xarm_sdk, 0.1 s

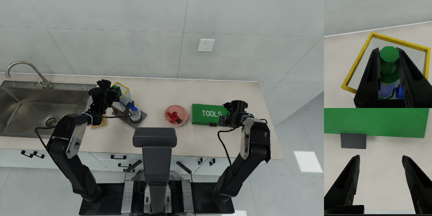R 342 -387 111, 39 -2 -92, -3 -100 1, 50. L 477 233 257, 92 -24 -30, -24 -97 3, 20. Camera -95 -14 981, 52 -1 -85, 0 -100 1
right.set_servo_cartesian([341.9, -387.0, 110.9, 179.6, -23.2, -1.8])
right.set_gripper_position(398)
left.set_servo_cartesian([477.1, 232.5, 257.1, 174.6, -72.6, -8.7])
left.set_gripper_position(161)

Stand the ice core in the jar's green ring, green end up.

right.set_servo_cartesian([342.1, -387.1, 111.1, 179.6, -23.2, -1.8])
right.set_gripper_position(403)
left.set_servo_cartesian([475.7, 230.3, 252.4, 178.4, -72.1, -12.4])
left.set_gripper_position(0)
